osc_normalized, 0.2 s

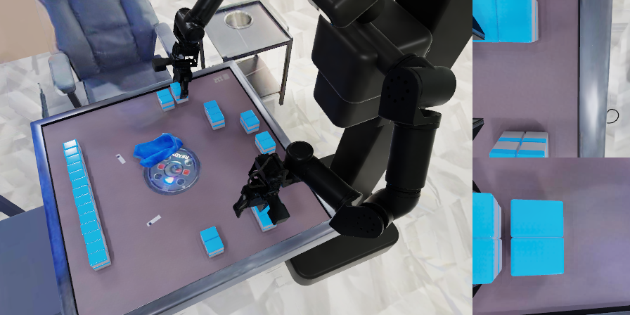R 380 -517 49, 26 1 -97, 4 -100 0, 73. L 345 128 91, 27 1 -96, 96 2 27, 75. Camera 571 581 1116, -22 -53 -82, -92 38 0

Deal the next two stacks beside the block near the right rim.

[-0.003, -0.002, -0.069, 0.000, 0.000, 0.000, -0.06, -0.208, -0.071, -0.019, 0.001, -0.010, -0.010, -0.41]
